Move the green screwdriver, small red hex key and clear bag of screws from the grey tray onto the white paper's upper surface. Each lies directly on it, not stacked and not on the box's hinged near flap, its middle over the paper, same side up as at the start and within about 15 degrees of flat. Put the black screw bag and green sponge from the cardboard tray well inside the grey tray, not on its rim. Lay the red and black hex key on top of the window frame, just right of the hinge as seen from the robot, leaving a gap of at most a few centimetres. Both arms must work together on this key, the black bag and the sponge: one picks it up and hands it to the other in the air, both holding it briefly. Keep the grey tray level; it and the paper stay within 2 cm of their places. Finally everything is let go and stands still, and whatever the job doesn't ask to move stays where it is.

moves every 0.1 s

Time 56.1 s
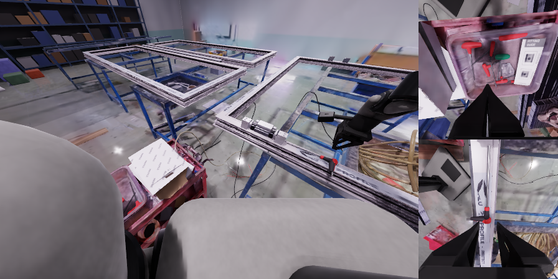C547 R623592330500600501563500578033e606503252 L391623293498600498423497436000e417513244

hold
L494504500e499501504
L485518497501501500500e497508515
L476534494501504500500e495517528
L475545490500508499500e494525535
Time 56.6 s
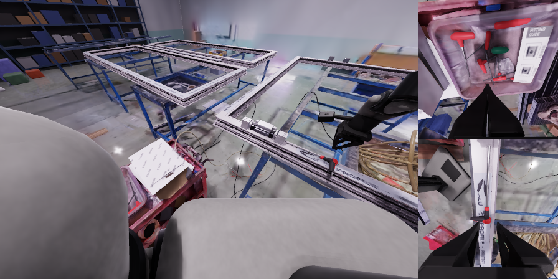C547 R623592330500600501563500578033e606503252 L382630294496600502422499438000e416517250

L481548483498510498500e495531535
L489541483498510497500e497529529
L496527488498507497500e499521518
L501512495499504498500e499510508
L502503498
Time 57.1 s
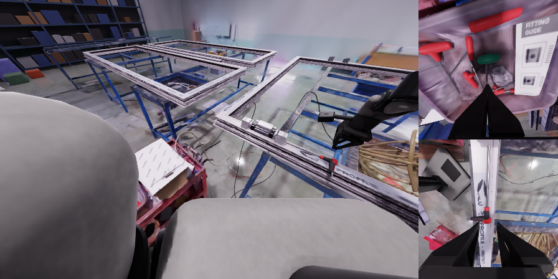C547 R623592330500600501563500578033e606503252 L378645287499600499415499447000e414527261

hold
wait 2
L501512501500500499528
L501523502500499500528
L504527499499499499521
L505517498
